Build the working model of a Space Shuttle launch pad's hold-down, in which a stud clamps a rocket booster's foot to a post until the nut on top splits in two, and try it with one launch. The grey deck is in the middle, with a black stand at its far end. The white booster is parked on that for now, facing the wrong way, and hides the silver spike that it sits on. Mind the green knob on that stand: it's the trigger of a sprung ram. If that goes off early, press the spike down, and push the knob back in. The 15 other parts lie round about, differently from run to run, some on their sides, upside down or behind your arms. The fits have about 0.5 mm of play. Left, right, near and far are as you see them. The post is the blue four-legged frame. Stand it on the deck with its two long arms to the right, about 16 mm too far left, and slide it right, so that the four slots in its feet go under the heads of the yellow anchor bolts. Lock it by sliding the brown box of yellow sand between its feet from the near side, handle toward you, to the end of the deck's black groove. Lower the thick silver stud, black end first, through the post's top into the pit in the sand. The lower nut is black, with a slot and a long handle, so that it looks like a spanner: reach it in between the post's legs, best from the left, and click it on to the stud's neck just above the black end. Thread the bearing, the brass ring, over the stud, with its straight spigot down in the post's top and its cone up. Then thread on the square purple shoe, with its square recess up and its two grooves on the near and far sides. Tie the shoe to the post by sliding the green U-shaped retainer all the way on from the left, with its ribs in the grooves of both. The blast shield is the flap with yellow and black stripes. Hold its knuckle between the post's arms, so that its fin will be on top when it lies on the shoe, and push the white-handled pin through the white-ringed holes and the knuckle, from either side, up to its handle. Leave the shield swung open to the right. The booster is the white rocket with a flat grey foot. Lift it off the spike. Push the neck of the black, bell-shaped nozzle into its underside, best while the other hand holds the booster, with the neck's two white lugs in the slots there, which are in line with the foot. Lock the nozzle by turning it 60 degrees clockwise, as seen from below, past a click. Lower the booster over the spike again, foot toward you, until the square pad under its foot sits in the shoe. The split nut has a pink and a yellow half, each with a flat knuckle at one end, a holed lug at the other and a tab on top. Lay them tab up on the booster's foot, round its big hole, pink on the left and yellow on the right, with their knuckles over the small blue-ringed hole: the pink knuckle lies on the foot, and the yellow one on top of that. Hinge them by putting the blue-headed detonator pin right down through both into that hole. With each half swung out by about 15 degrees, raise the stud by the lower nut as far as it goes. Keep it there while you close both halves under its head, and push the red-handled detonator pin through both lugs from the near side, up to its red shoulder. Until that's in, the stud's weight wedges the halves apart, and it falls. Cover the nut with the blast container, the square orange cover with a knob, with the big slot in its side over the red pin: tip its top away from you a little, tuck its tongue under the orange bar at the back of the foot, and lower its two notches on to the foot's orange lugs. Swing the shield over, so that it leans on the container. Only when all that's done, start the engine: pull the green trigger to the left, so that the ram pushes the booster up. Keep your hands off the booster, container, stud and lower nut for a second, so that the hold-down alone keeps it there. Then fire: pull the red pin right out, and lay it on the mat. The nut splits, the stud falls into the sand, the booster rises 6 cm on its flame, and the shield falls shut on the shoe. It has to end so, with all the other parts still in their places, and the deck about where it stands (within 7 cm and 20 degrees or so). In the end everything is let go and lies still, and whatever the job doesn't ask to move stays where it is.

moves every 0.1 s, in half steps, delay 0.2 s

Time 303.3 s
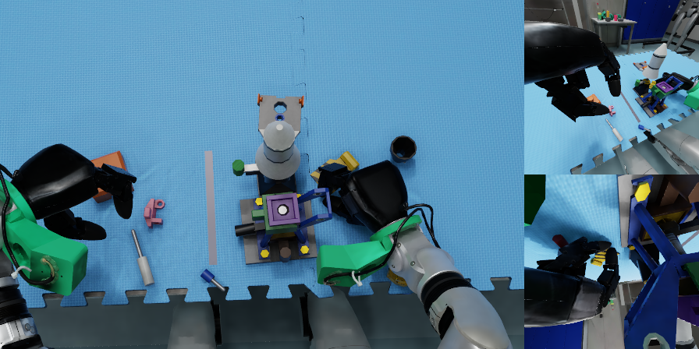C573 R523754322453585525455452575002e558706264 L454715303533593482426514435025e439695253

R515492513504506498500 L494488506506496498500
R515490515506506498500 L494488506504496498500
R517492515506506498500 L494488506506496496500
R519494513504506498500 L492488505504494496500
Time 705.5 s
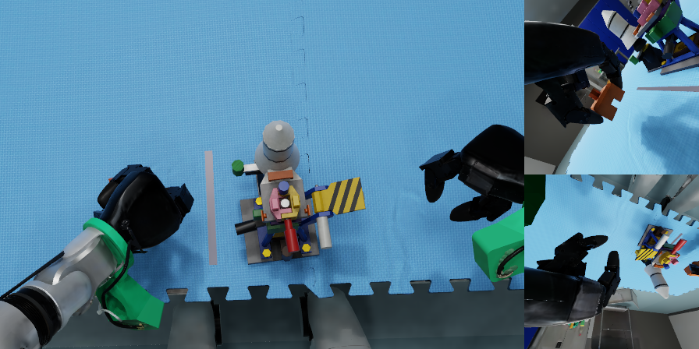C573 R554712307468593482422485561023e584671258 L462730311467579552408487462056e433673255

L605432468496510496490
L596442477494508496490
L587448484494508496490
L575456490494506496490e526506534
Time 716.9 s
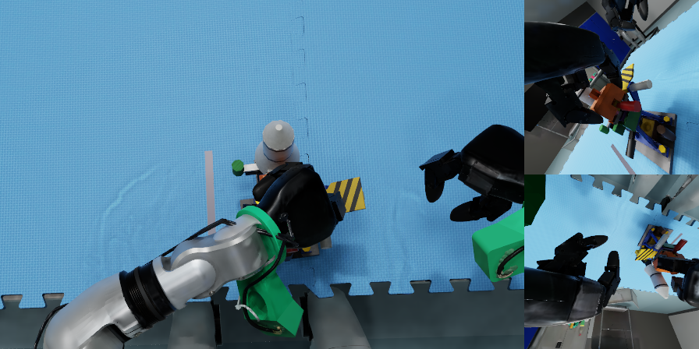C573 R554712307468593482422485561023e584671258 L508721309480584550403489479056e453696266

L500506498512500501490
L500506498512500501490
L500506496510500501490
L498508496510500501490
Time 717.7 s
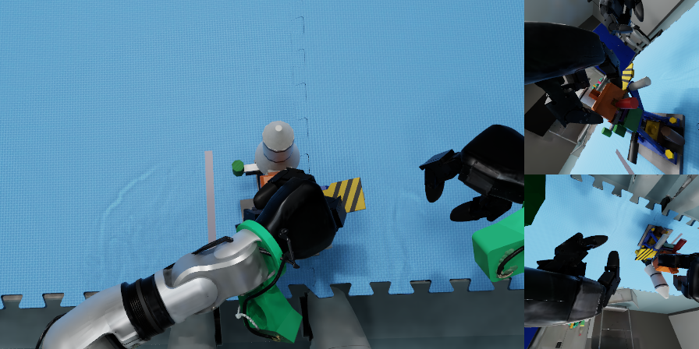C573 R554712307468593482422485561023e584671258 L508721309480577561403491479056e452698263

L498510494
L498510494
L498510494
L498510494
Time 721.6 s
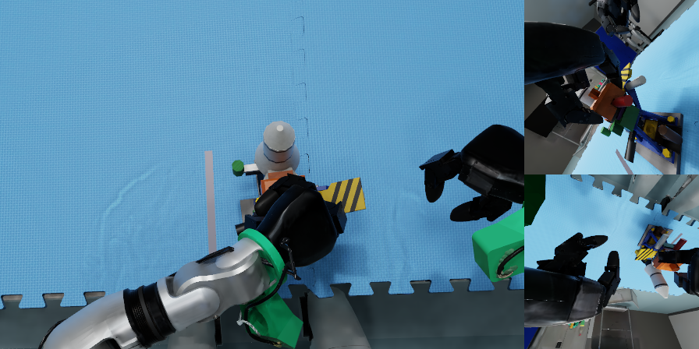C573 R554712307468593482422485561023e584671258 L508723308480575563403492479056e452699262

L498502500500498502526
L500498502502498500515
L500498504502500498511
L500498504502500498509
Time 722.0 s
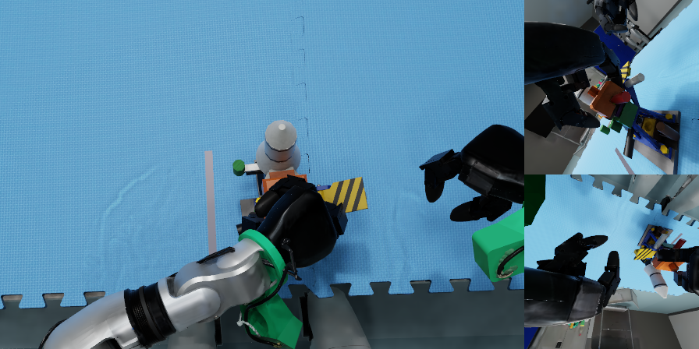C573 R554712307468593482422485561023e584671258 L508723307479575562403490478069e452699262

L502496504502500498508
L500496504502500500507
L500496504502500500506
L500496504502500498506
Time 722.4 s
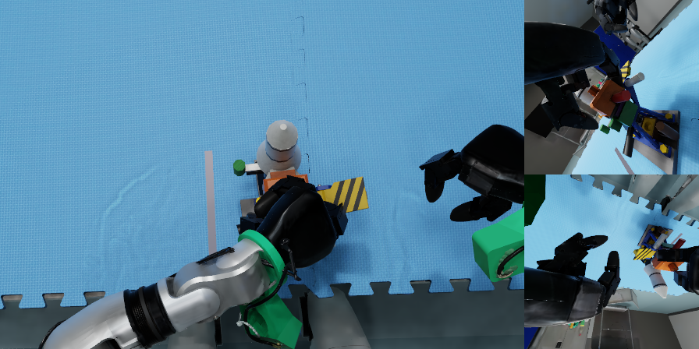C573 R554712307467593482422485561023e584671258 L508723307479575562403490479073e452699262

L502496504502500498506
L502496504502500498506
L502496504502498500506
L500496504502498500506
L500496504502498500506
L500496504502500500506
L500496504502500500506
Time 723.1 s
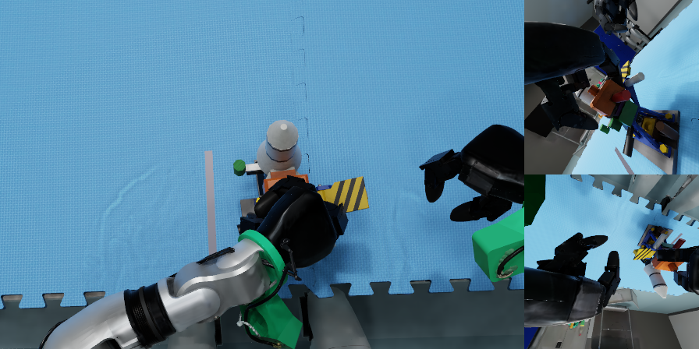C573 R554712307467593482422485561023e584671258 L508724307479575562403490478073e452699262

L500496504502500498506
L500496504502500498506
L502496504502500498506
L502496502502500498506
L502496502502500500506
L499466490502500500506
L498436478502500500506
L479412458493496487506
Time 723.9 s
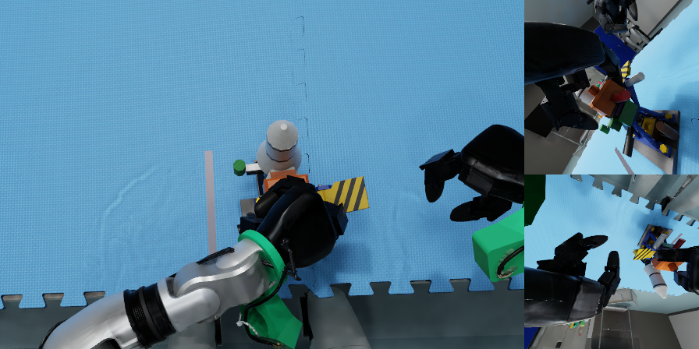C573 R554712307467593482422485561023e584671258 L508724307479575562403490479073e452699262

L459400453484490477505
L445416456476486470505
L441432463472484468505
L462452477482488475505
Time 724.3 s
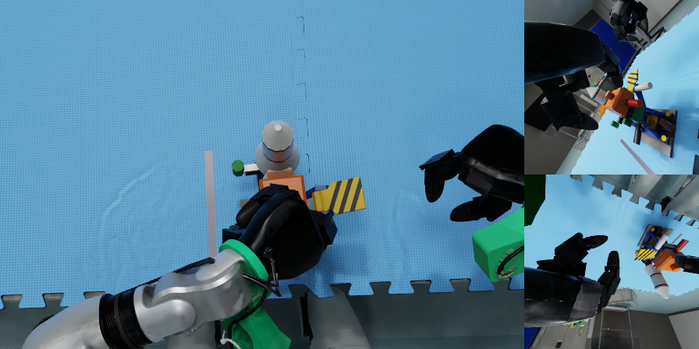C573 R554712307468593482422485561023e584671258 L502712300479581555403491475075e446695261

L459456485482488473505
L447460488478486472505
L428464493472482468500
L432462495472484466500
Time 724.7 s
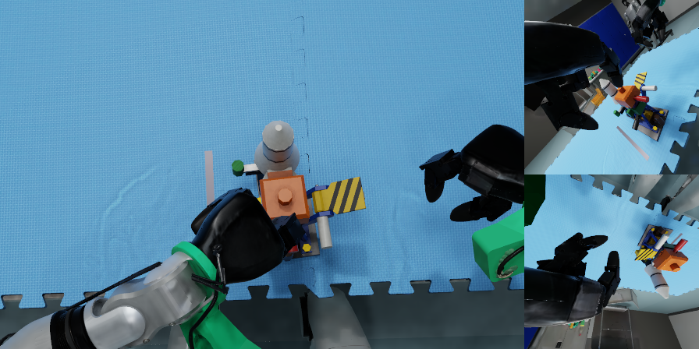C573 R554712307468593482422485561023e584671258 L494706295485589542405499469075e438692255

L432470503472482466500
L431474509473482464500
L429482515473482464500
L426486521474480466500
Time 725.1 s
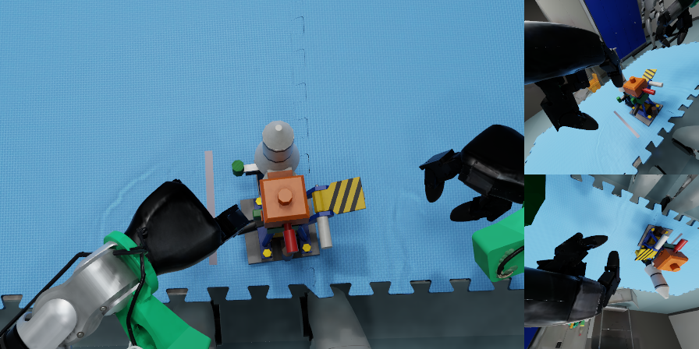C573 R554712307468593482422485561023e584671258 L479704293499598519410507457075e430686244

L424496528474480468500
L424504530474480470500
L446502524484486479500
L456506523485488483500
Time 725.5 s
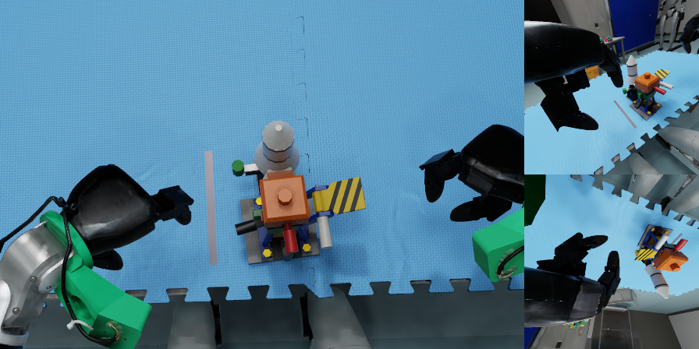C573 R554712307468593482422485561023e584671258 L466705295516599501418514445075e429684241

L464508523489490483500
L462508527489490483500
L466508522491490487500
L475500516495492492500
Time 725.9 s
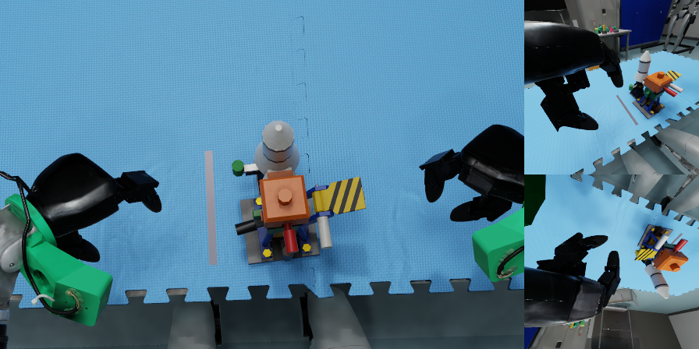C573 R554712307468593482422485561023e584671258 L460708298525597492422515439075e430686244

L481498515496494494500
L487496515499496492500
L487498517501494492500
L487498515500494494500
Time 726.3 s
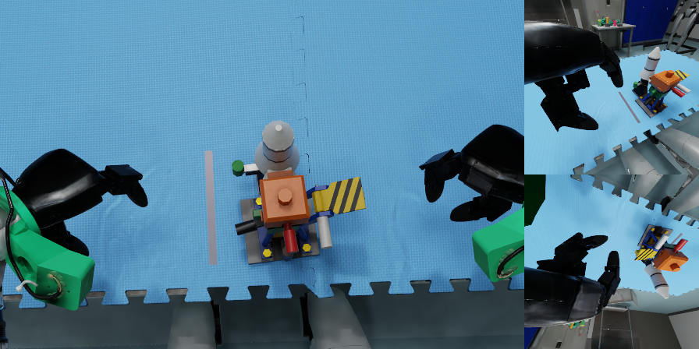C573 R554712307468593482422485561023e584671258 L455712301530594486425514435075e432687247

L489496515500496494500
L487496517500496496500
L489496515500496496500
L491492509
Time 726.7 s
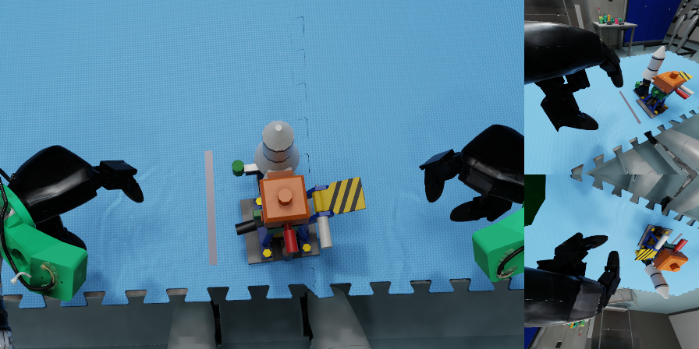C573 R554712307468593482422485561023e584671258 L454713302533593484426515434075e434688250

L496490506
L498488506
L497488508
L495488508504496498500
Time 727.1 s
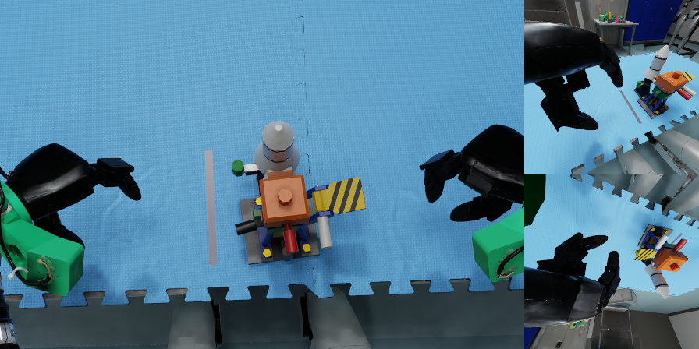C573 R554712307468593482422485561023e584671258 L453714303534593483427515434075e435689252

L495488508
L497486508
L497486508
L498486506
L496486506
L495486508
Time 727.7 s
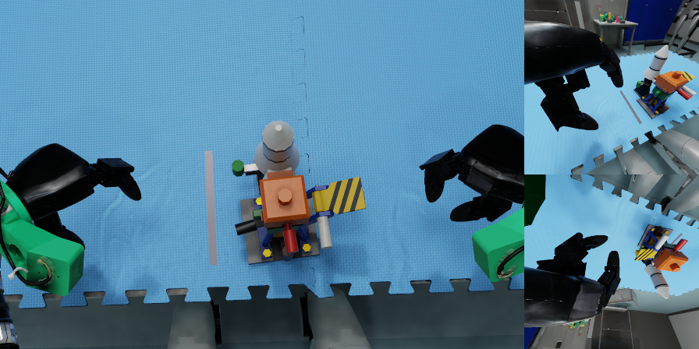C573 R554712307468593482422485561023e584671258 L453714303534593483427515434075e435689252

L495486508506496498500
L495486508506496498500
L495486508504496498500
L495486508
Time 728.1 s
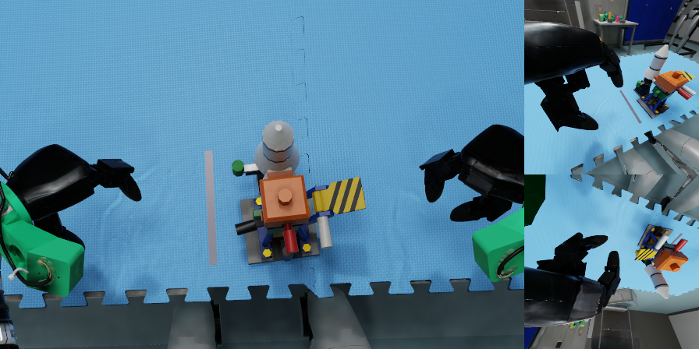C573 R554712307468593482422485561024e584671258 L453714303534593483427515433075e434689252

L495486508
L497484510
L495484510
R494506504491510511496 L495484510506498498500
R487512507482518523500 L497486508
R481518511476524530500 L497486508
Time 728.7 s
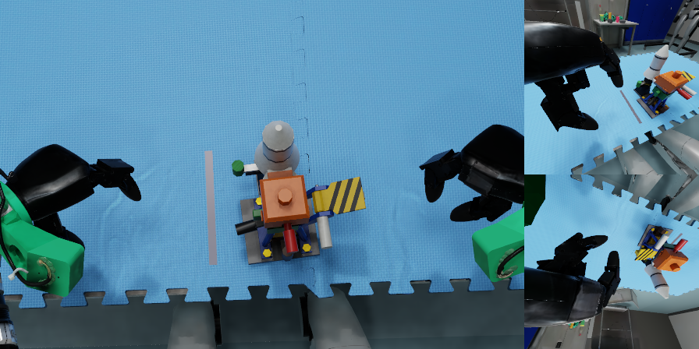C573 R554712307467593481422484561024e584672258 L453714303534593483427515433075e434689252

R483518513476526530500 L497486508
R483518513476526532500 L497486508
R483520511476526532500 L497486508
R481520511474526532500 L497486508
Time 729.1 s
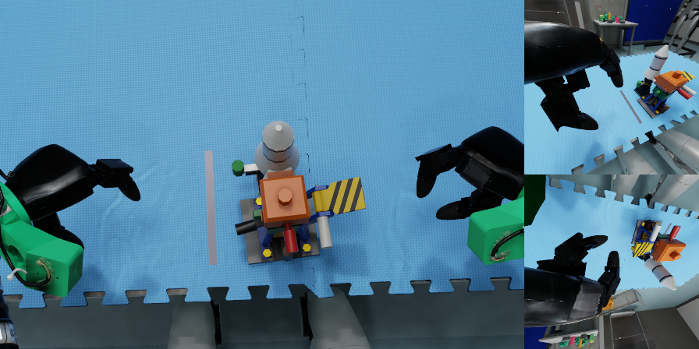C573 R550715309449583475434481573024e583676259 L453714303534593484427515434075e435689252

R485518511474526530500 L497486508
R483518511474526530500 L497486508
R481518511476524530500 L497486508
R483516513476526530500 L500488506
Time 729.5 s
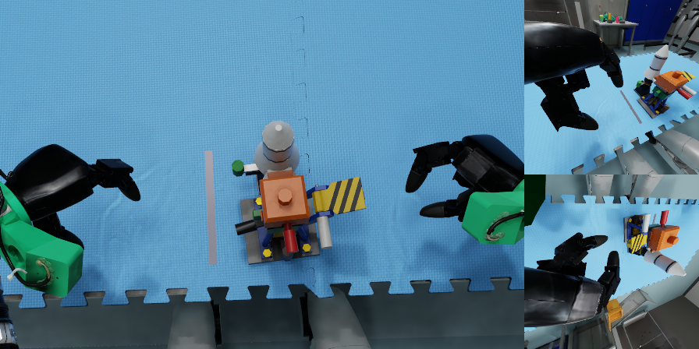C573 R547718311431567473450482585024e582681260 L453714303534593484427515434075e435689252

R481518513476524532500 L500490506
R481518511476524532500 L500492504
R481518511476524532500 L498496502
R483516511476526530500 L498496502
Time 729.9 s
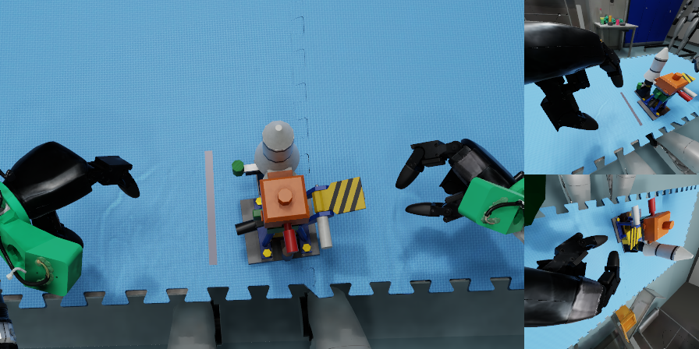C573 R544722313416549476466488593024e580686260 L453713303534593485427516434075e434688252

R483516513478524528500 L500496502
R487510507485516519500 L500496502
R486506503491508511500 L500496502
R486506501496504506500 L500496502
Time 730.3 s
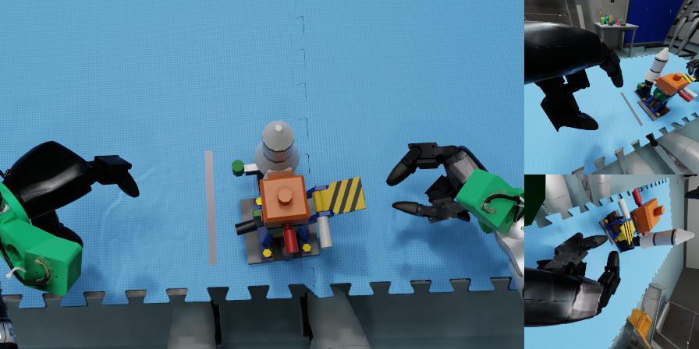C573 R541725314406530484482497598023e578690260 L453713304534593485427516433075e434688252

R480506499 L500496502
R480506497498500504500 L500496502
R480506495 L500496502
R480508495496500502500 L500496502
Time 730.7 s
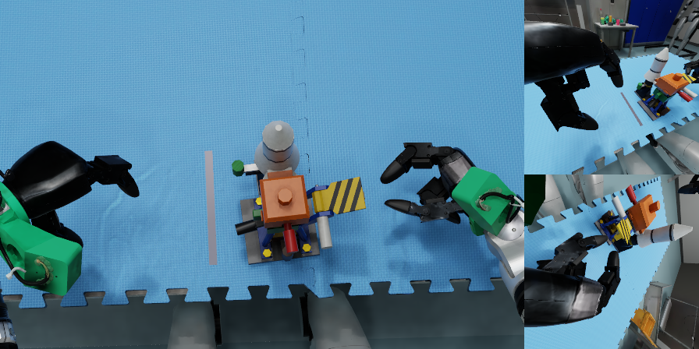C573 R540726315404526487486499599023e578691260 L453713304534593485427516433075e434688252

R484506495 L500496502
R490506493 L500496502
R492506493 L500496502
R494506494
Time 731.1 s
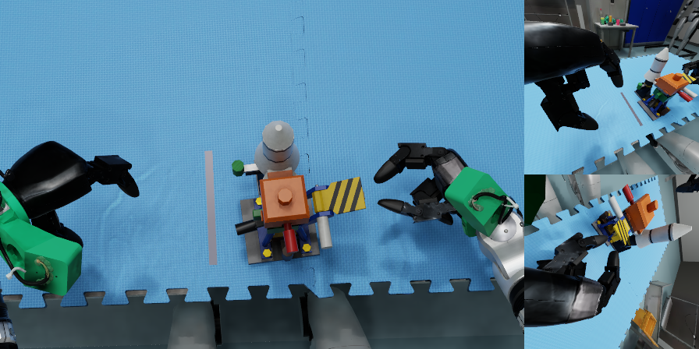C573 R538726315404525488488500599023e578692260 L453713304534593485427516433075e434688252

R494506494
R494504494
R494504496
R494504494
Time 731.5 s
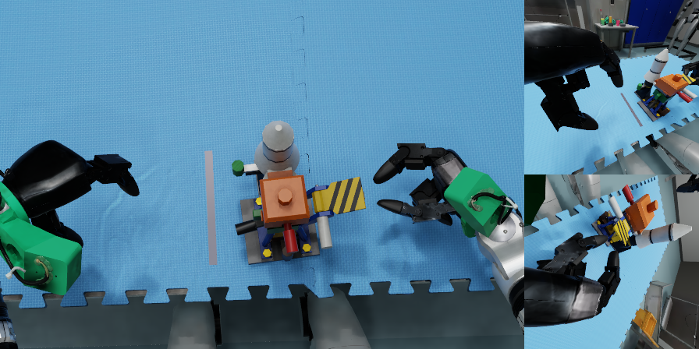C573 R538726315404525488488500599023e578692260 L453713304534593486427517433075e434688252

R496504496
R494504496
R496504496
R496504496
R494504496
R494504496
R494504494
R481506493
R471506490
R467508487
R469510488500494500500
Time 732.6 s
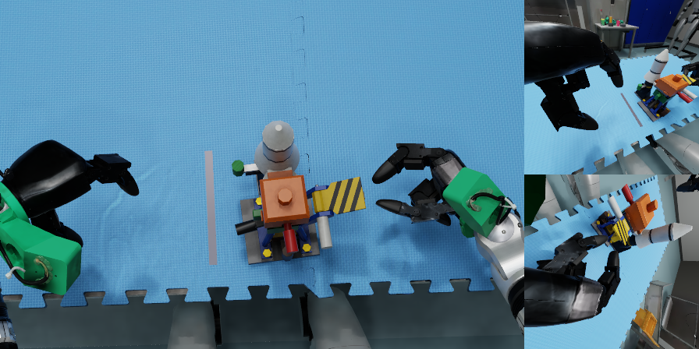C573 R537726315404524489488500599023e577692260 L453713304534593486427517433075e434688252

R475508490
R477504490
R483502491
R481502491
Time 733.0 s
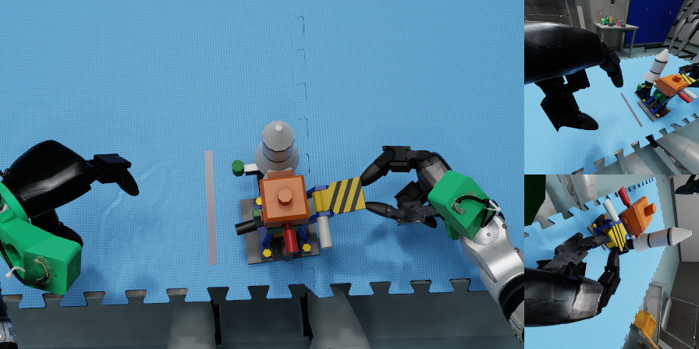C573 R532727315403523488488500599023e577693260 L453713304534593486427517433075e434688252

R481502491
R481502491
R486500493
R490502493
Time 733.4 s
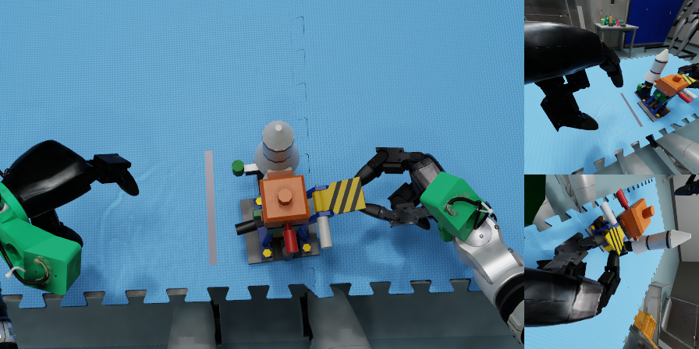C573 R530727314403523488488500599023e577693260 L453713304534593486427517433075e434688252

R492502495
R492500495
R492500495
R492500495
R494500496
R492500495
R492500495
R494500496
R492500495
R492500495
R492500495
R492500493500494496500
R490500493502494496500
R492500495502494498500
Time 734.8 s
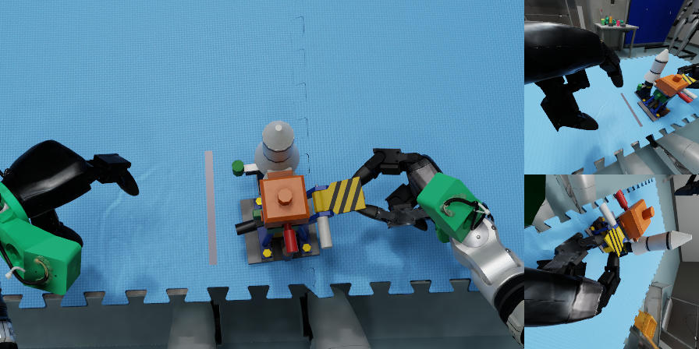C573 R530727314404524488488500599023e577693260 L453713304534593486427517433075e434688252

R494500498
R494498498
R494498498
R494498498
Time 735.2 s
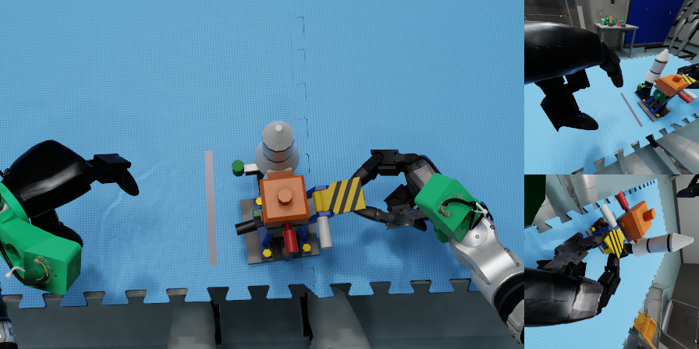C573 R529727313404525487486500599023e577692260 L453713304534593486427517433075e434688252

R494498498
R494498498
R494498498
R496498498
R496498498
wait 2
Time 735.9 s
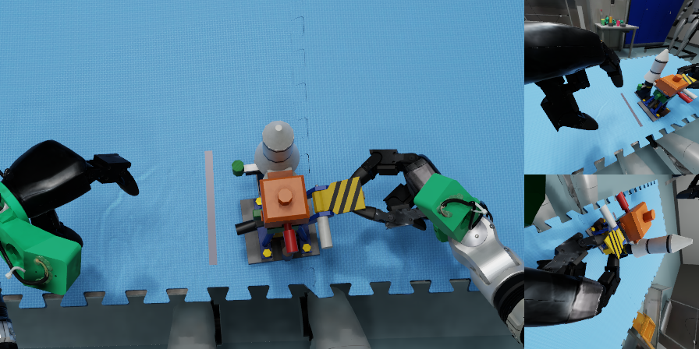C573 R529727313404525486485500599023e577692260 L453713304534593486427517433075e434688252

hold
R500500500500500498495
R500500500500500498495
R502502500498500500489
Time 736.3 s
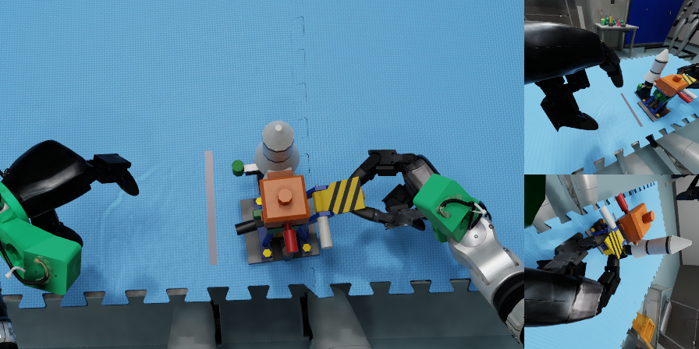C573 R528727313404525485485500599023e577692260 L453713304534593486427517433075e434688252

R502502500498500500490
R502502500498502500491
R500500500500502500493
R500500500500502500495
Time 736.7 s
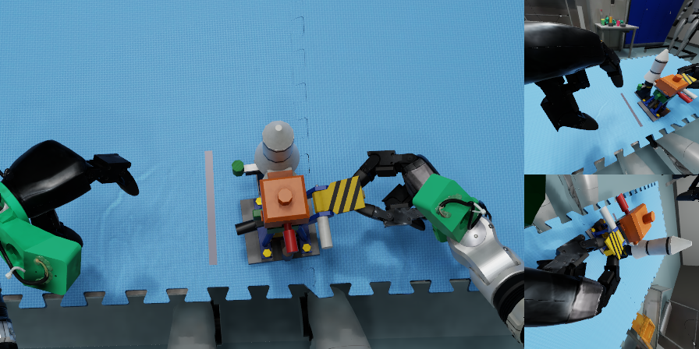C573 R528727313404525485484500599013e577692260 L453713304534593486427517433076e434688252

R502502500500500500495
R502502500500500500495
R502502500498500500495
R502500500500500500505
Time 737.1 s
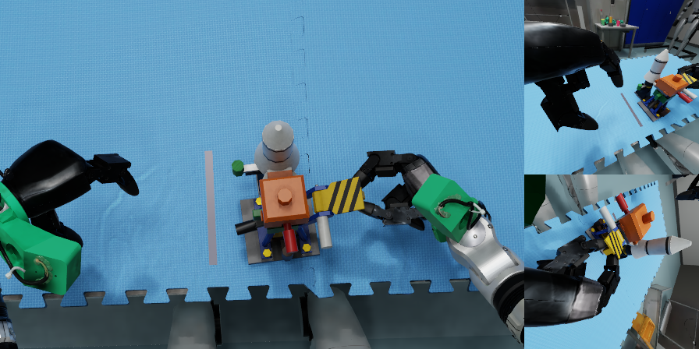C573 R528727313404525485485500599010e577692260 L453713304534593486427517433076e434688252

hold
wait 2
R500490502501502492500
R500480504501504482500
R494474502502504474500
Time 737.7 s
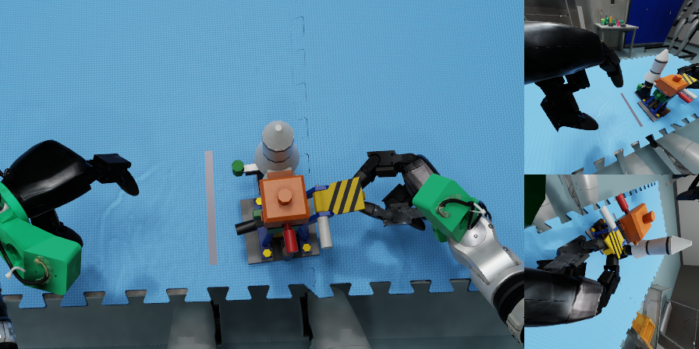C573 R529727313404526485485500599010e577692260 L453713304534593486427517433076e434688252

R486470499504502474500
R486468501506502474500
R482468501506500474500
R478468500508500475500
